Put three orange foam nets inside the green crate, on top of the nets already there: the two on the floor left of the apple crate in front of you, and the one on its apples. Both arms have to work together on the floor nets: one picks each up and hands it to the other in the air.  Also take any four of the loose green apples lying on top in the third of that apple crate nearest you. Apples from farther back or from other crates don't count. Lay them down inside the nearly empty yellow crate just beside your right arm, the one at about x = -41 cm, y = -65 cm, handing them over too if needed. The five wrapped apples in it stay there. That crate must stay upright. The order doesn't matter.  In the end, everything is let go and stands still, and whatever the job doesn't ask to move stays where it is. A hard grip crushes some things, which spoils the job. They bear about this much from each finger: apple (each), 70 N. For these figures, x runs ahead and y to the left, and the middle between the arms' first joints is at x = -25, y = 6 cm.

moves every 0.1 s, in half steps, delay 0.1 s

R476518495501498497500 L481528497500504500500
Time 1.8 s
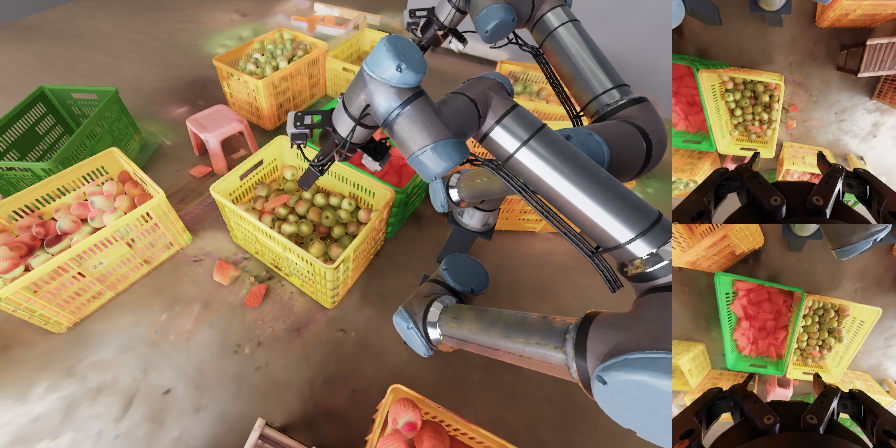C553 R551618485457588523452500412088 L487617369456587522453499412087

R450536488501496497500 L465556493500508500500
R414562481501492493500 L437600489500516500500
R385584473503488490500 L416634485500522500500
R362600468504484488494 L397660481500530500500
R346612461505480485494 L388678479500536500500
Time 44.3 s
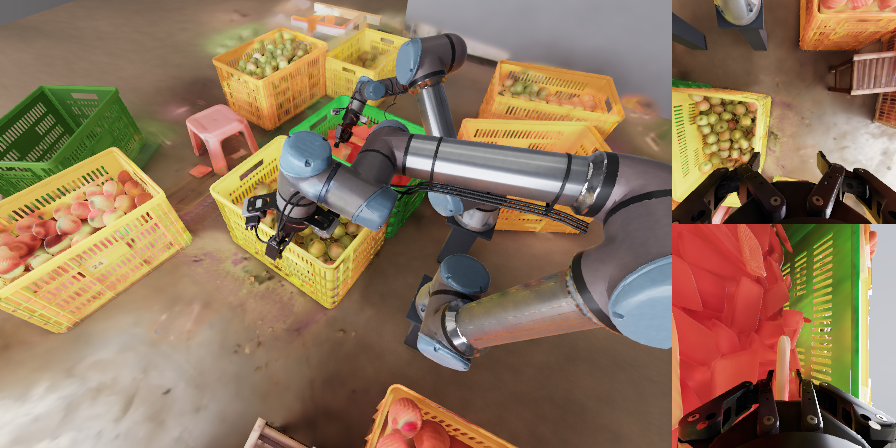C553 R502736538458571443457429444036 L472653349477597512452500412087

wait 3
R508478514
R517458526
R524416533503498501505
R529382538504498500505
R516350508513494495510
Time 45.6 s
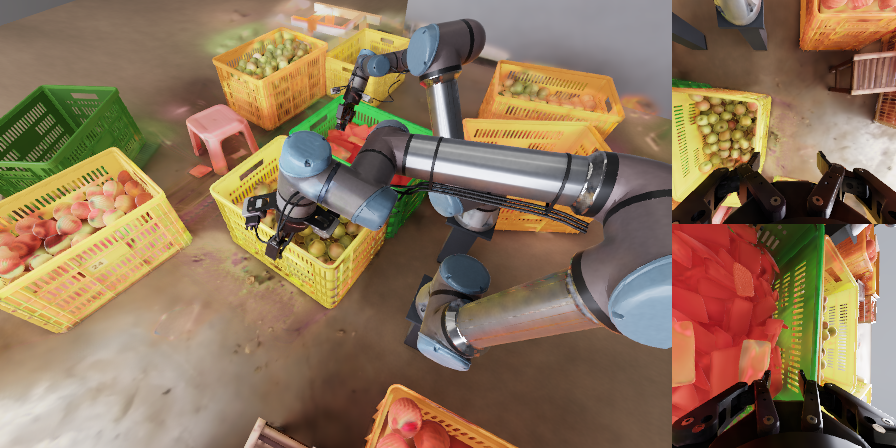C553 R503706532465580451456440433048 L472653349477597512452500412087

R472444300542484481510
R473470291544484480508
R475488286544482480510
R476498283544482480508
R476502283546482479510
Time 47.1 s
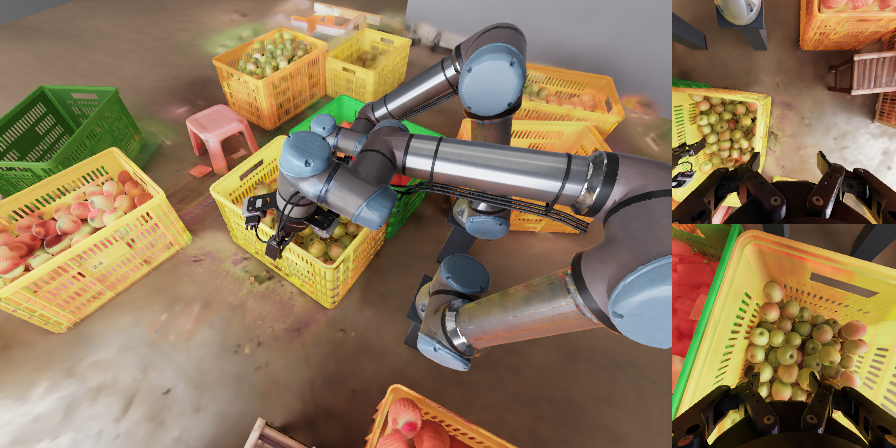C553 R492717448501599513471513405079 L472653349477597512452500412087

R503654486521492489506
R504610494515494494500
R504572498509496496500
R504542498
R502522499
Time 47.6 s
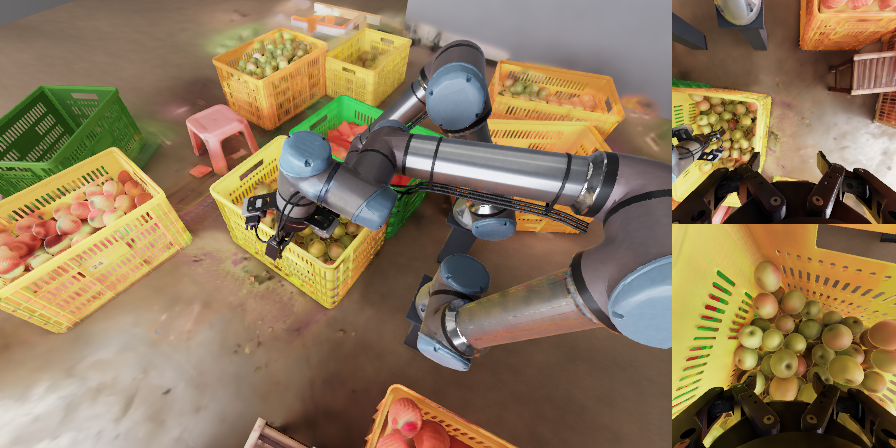C553 R492736445505597524476524406086 L472653349477597512452500412087

R502512499
R502506499
hold
hold
hold
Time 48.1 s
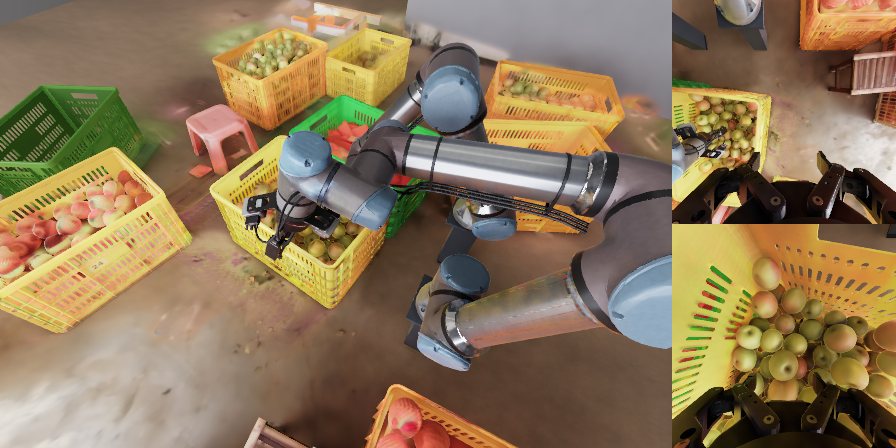C553 R493739445505597525477525406086 L472653349477597512452500412087

hold
hold
hold
R497496499
R497496499
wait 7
R499528509
R501556519
R502580525
R505592528
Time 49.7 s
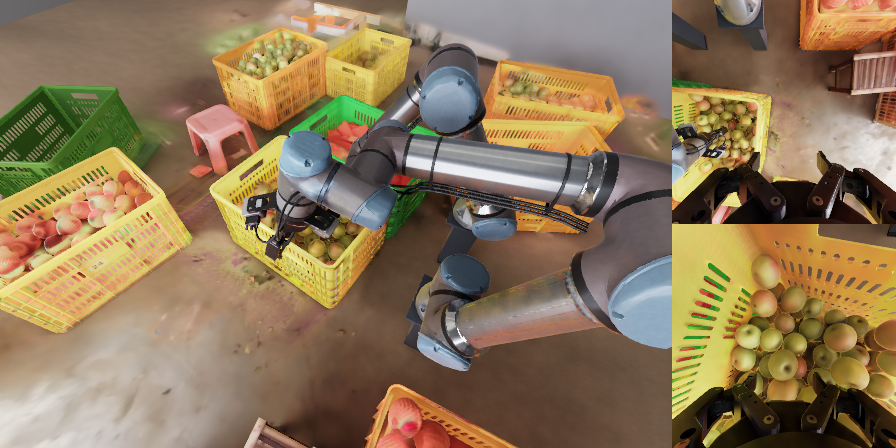C553 R492741446505597525477525406086 L472653349477597512452500412087

R507594527
R508592525
R507586523
R508578520
R506558515499500498460
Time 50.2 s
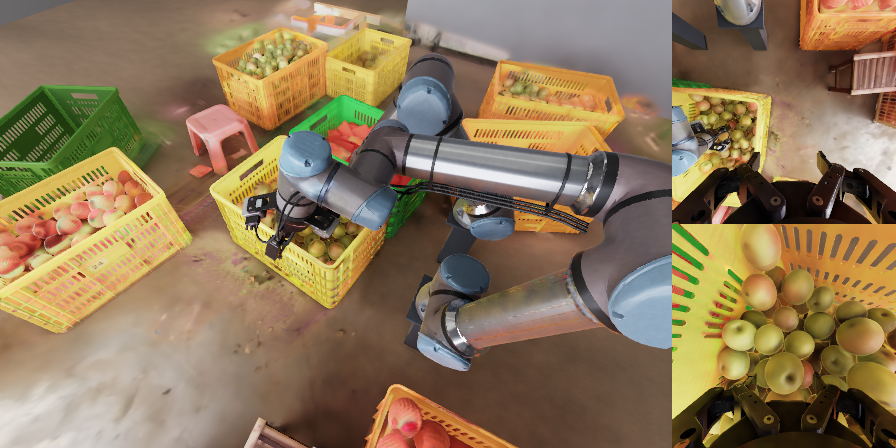C553 R493754449505597525477525406086 L472653349477597512452500412087

R505540511499500498460
R503524507499500498460
R504514505
R503510503500500500460
R503508503500500500460
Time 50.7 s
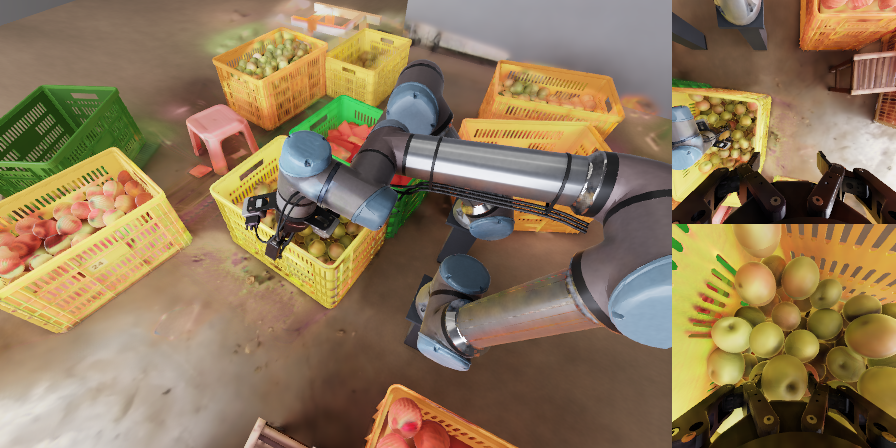C553 R493759451505597525477525406070 L472653349477597512452500412087

R504488498500502500460
R503470492499502498460
R501434487
R500400478
R497362477496498500490
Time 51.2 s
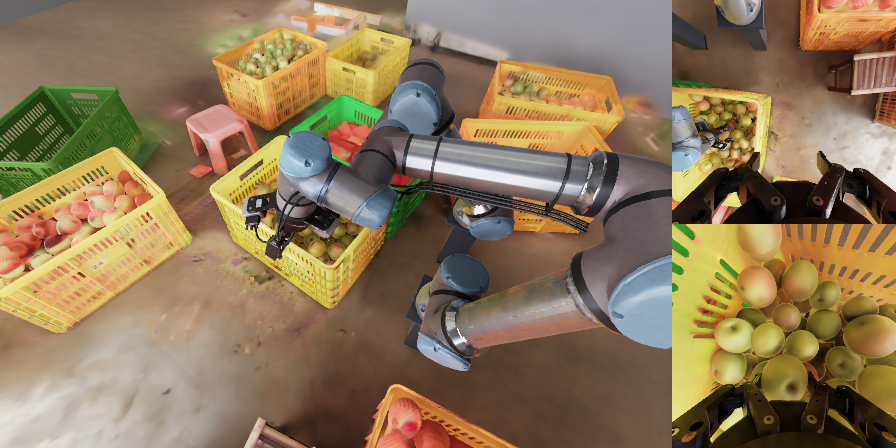C553 R493756450506597524477525406070 L472653349477597512452500412087

R497334477492498501490
R503314486486496503490
R510302492480494504490
R529298508474492506490
R545298520470492506490
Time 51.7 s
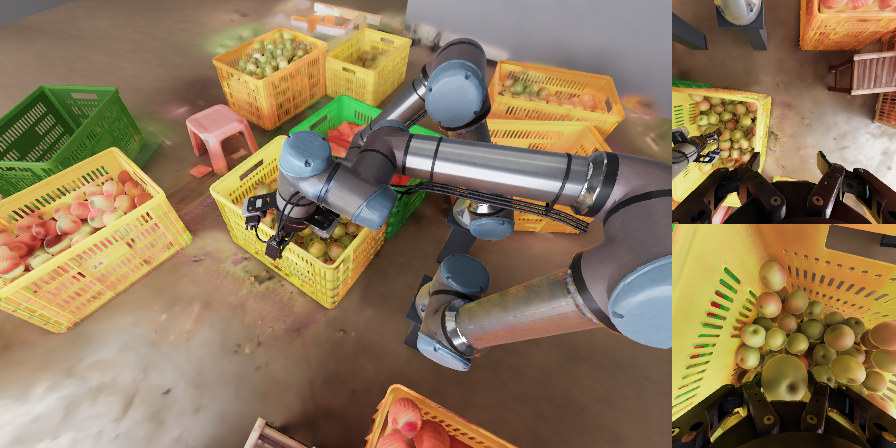C553 R493732448505598519478520405070 L472653349477597512452500412087

R571312536470492506490
R595326548470492506490
R606356554474492506490
R611380556480494504490
R586420542486496503490
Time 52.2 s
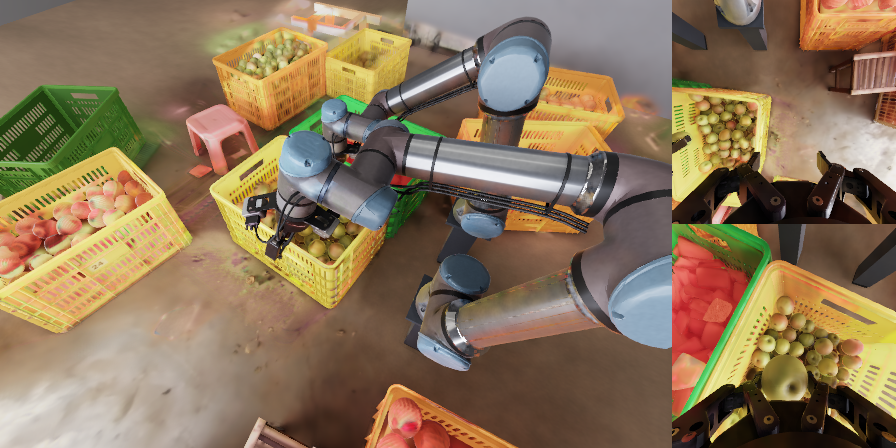C553 R503705454501600505482505402070 L472653349477597512452500412087

R561450527492498501490
R536474513
R519488505
R510494503
R506498500
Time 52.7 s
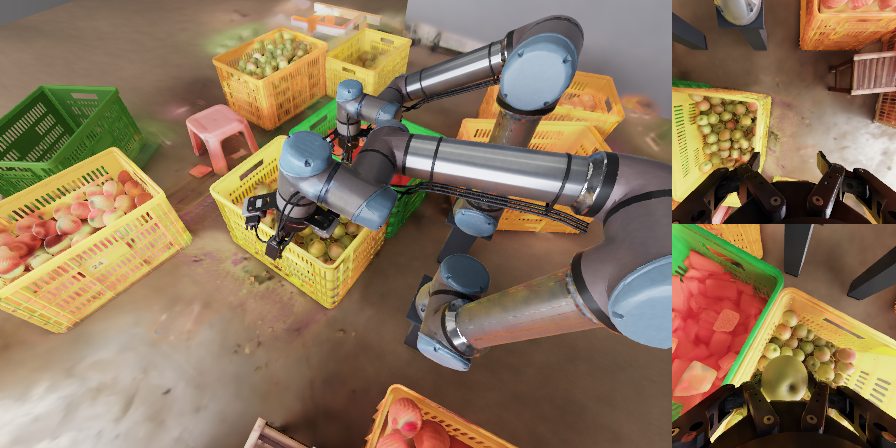C553 R511697458500600500483500402070 L472653349477597512452500412087

R504498500
hold
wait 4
R531502518
R566500534498500501490
R611500560
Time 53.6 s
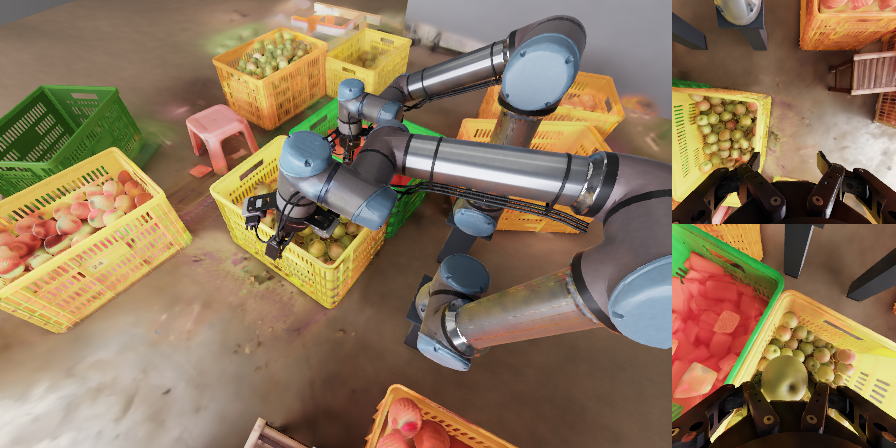C553 R514697459500600500483500402070 L472653349477597512452500412087

R647498578497498503490
R673498591
R689498598497496503490
R698498598495496504490
R702500599495496504490
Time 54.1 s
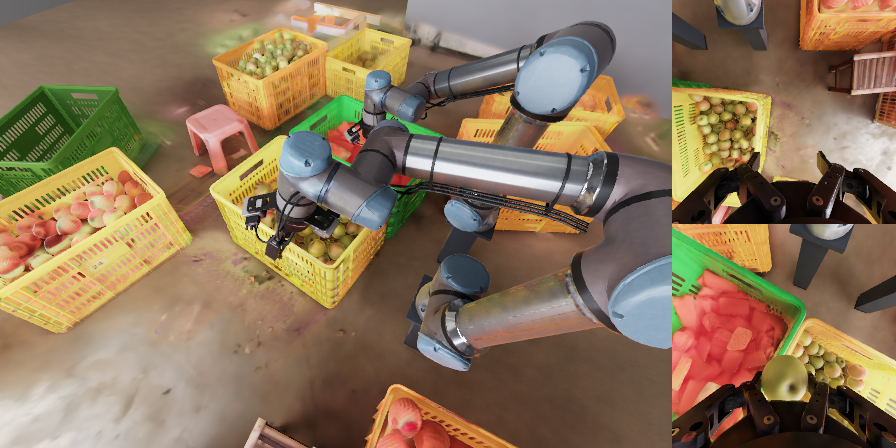C553 R535696471499600498484498401070 L472653349477597512452500412087

R704500598495498504490
R706502597495498504490
R707502595495498504490
R708502592495496504490
R709502589493496505490
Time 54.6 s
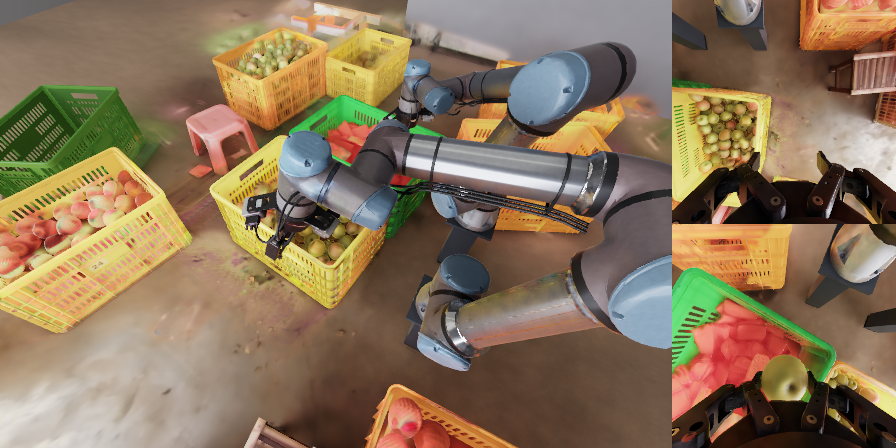C553 R565696486497600496485496401070 L472653349477597512452500412087

R710502587493496505490
R713504583493496505490
R715504581493496505490
R715506576493496505490
R717506576493496505490
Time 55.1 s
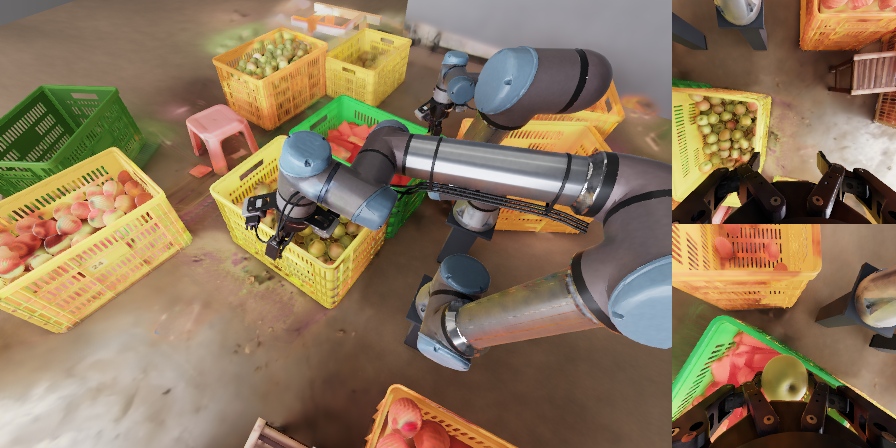C553 R597697500495600493487492401070 L472653349477597512452500412087

R720506572493496505490
R721508570493496505490
R724508566493496505490
R725510564493496505490
R725514559493496505490
